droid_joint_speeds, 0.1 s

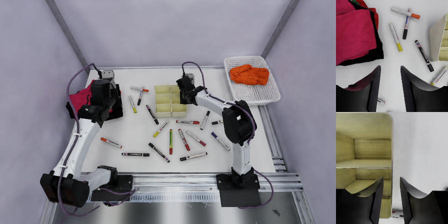R joints 32 117 87 -26 19 23, 438 -74 83, 63 2 -77, 5 -100 1, 25. L joints -10 65 65 -35 -10 -8, 332 270 260, 82 2 -57, 5 -100 3, 32. Camera -160 16 970, 51 1 -86, 0 -100 -2

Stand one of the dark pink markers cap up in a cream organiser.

[0.05, -0.21, 0.05, -0.24, 0.03, 0.04, 0.69, -0.07, 1.22, 0.72, -0.08, -0.17, -1.31, 0.62]
